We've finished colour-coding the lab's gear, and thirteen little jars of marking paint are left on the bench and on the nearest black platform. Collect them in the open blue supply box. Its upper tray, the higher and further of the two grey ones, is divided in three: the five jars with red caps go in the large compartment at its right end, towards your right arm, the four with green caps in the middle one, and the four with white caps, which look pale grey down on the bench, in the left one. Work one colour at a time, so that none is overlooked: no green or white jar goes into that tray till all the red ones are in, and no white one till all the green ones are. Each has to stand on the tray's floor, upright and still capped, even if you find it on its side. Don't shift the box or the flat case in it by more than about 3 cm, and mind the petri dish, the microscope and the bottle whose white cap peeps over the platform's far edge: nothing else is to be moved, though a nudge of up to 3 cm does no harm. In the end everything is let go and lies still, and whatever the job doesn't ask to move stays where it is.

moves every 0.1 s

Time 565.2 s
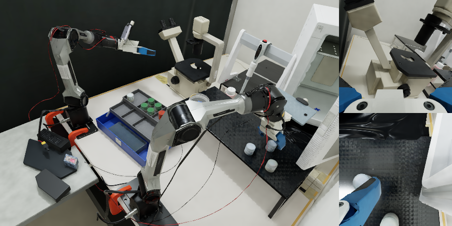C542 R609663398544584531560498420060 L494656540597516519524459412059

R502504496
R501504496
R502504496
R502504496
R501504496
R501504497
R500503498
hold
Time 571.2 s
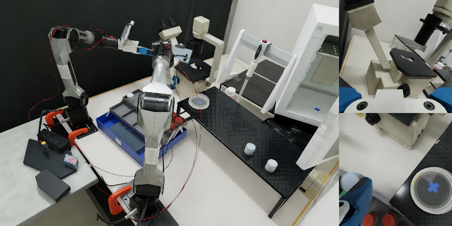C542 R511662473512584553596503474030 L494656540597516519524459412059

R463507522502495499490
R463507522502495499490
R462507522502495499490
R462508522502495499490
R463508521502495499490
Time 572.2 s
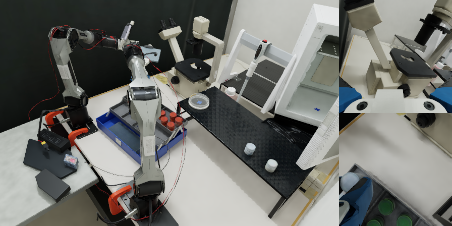C542 R480674487507584554599500487030 L494656540597516519524459412059

R474513515
R484514510500499498490
R492513507499499498490
R497513505499499498490
R499507503
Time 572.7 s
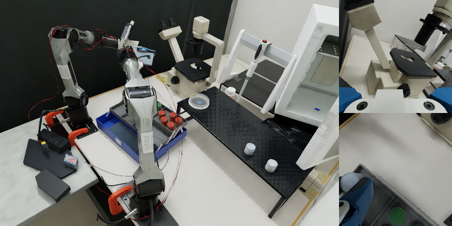C542 R475681489508586551599498489030 L494656540597516519524459412059

R499506502499500499490
R499506502
R499507502
R499504501
R499505501499500499490
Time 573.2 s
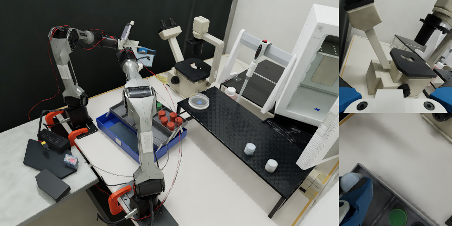C542 R475683490508586550599497488030 L494656540597516519524459412059

R499508501
R499508501
R500505500
R500503500500499499490
R499502500
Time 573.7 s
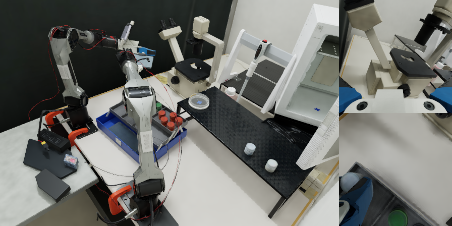C542 R475686490509587549599497488030 L494656540597516519524459412059

hold
hold
hold
hold
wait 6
R500500500500500500514
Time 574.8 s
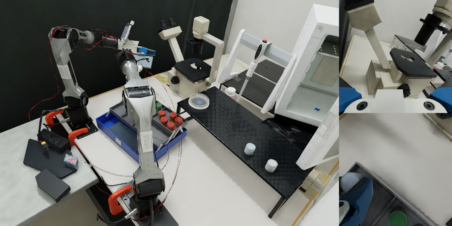C542 R475686490509587549599496489030 L494656540597516519524459412059

R500500500500500500511
R500500500500500500508
hold
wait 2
R501492500501500501500
R501484500503500501500
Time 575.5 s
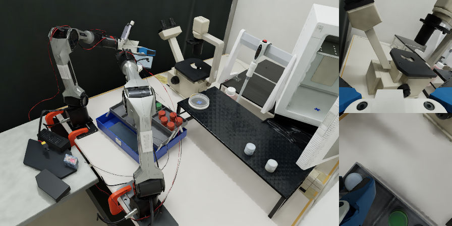C542 R475686490509587549599496489040 L494656540597516519524459412059

R511471494504502502500
R522460487505503503500
R531463481504504503500
R538472478502505503500
R537481478500506503500
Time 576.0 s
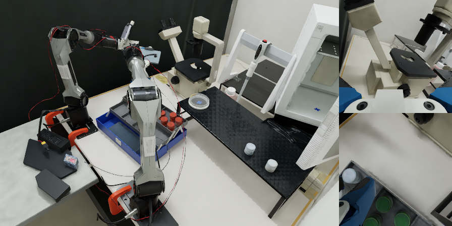C542 R484674484509584553599499485040 L494656540597516519524459412059

R536485477500506503500
R535486476500505503500
R534487475500505503500
R534486476501506503500
R534486476501506503500
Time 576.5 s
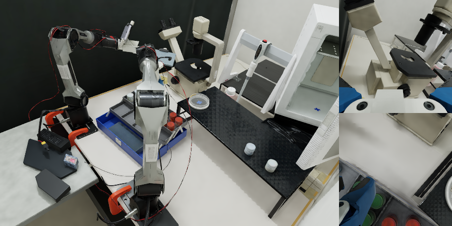C542 R498669474511585551597501478040 L494656540597516519524459412059

R534487476501506503500
R534487476502506502500
R534488475502506502500
R533489475502507502500
R533489474502507502500
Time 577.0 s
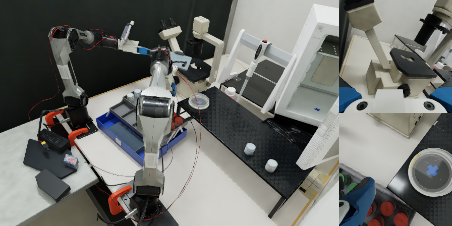C542 R513665464514585551595503469040 L494656540597516519524459412059

R534489474502507502500
R533489474502507501500
R533490474502508501500
R533491474502508501500
R533493474502508501500
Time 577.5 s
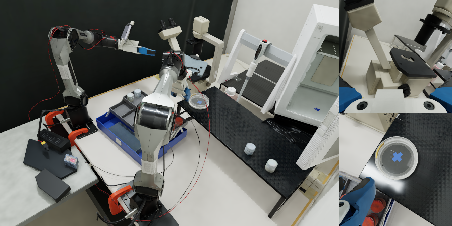C542 R527662453519584551591504459040 L494656540597516519524459412059

R533494473502508500505
R533494473502509500505
R533494474502509500500
R533494473502509500500
R532494472503509499500
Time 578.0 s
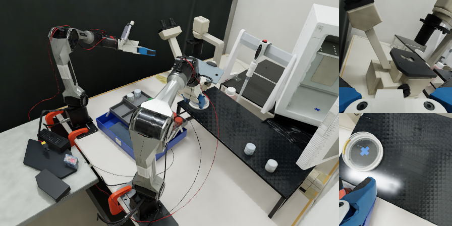C542 R542660441527583549585503448044 L494656540597516519524459412059

R531495472503509499500
R531495472503510499506
R532495472503510499506
R531495472502510499500
R531495471502510498500
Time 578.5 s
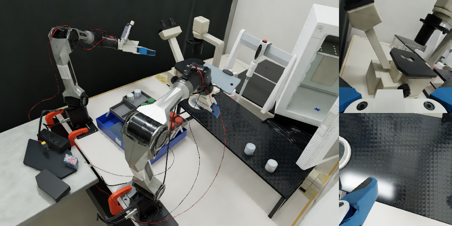C542 R554660430534582546578503437049 L494656540597516519524459412059

R530495470502510498500
R530495470503510498500
R529494470503511498505
R529494470503511497505
R528494470502511497500
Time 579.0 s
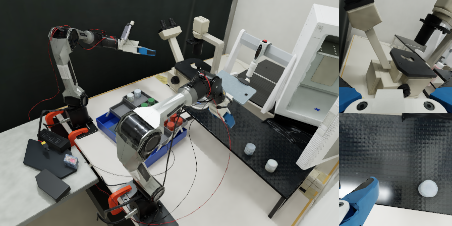C542 R568658416545580541566501425054 L494656540597516519524459412059

R529494468502510497500
R529494467502511497500
R528494467502510497500
R527494468502510497505
R527494468502510497505
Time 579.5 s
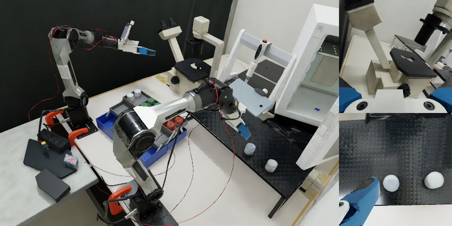C542 R580657402553578533554499416057 L494656540597516519524459412059

R527494468502511497500
R527494467502511497500
R527495467502511497500
R527496467502510498500
R528497467502510498500
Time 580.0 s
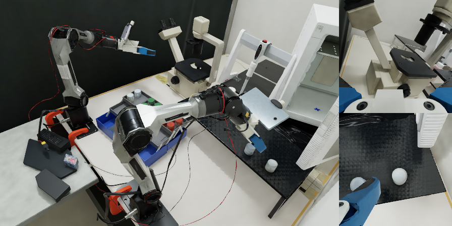C542 R591656387561575525541498409058 L494656540597516519524459412059

R530497467502510498500
R529495469502509497500
R521493481502506497500
R518496484502505497500
R518498486502505498500
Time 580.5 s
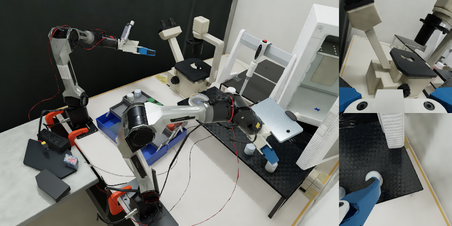C542 R599657377564574519531497405058 L494656540597516519524459412059

R518499485502505498500
R514504490501503500500
R510505496501502501500
R508506500501501502500
R506502500
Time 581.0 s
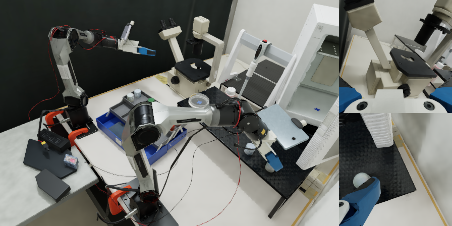C542 R602661374563576517529498404058 L494656540597516519524459412059

R505501500
R505502500501501501500
R505503500
R505504500
R505503500501501501500
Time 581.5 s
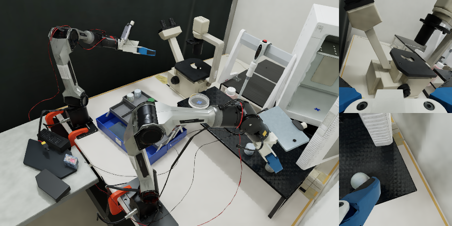C542 R603663374562577517529498404058 L494656540597516519524459412059

R504501500
R504500500
R503498500
R503497500
R503497500
R503497500
R503497500
R502497500
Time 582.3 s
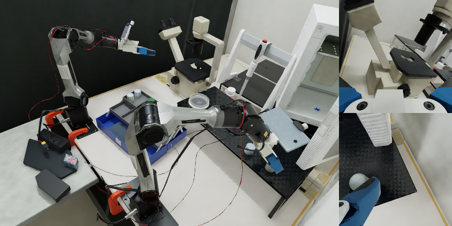C542 R603664374561577517529498404058 L494656540597516519524459412059

R501498500
hold
hold
hold
R501508500500500502500
R502516500500500505500
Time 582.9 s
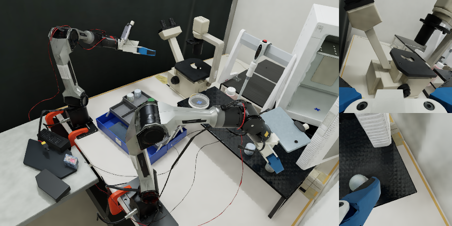C542 R604664374561578517528499404058 L494656540597516519524459412059

R502518500499500505500
R500516500499499504500
R499509500499499502460
R498505500499499501460
R498504500499499501460
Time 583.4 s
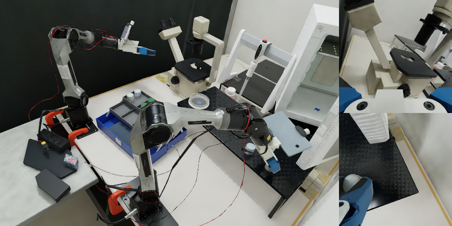C542 R605668374558580517527500404029 L494656540597516519524459412059

R498503500499499501472
R498503500499499501472
R498503500499499501472
R498495500499499499490
R497486500500499497490
R494473515500495494490
R492460531501491491490
R490459541501488490490
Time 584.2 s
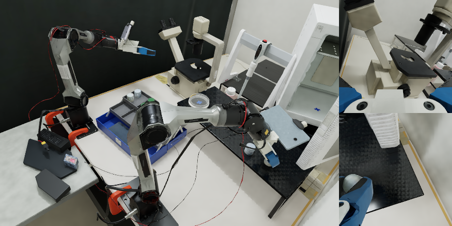C542 R603663379560577521533500405029 L494656540597516519524459412059

R489464544501488491490
R488472540501488493490
R485478539501488495490
R482482539501488495490
R480483539501488495490
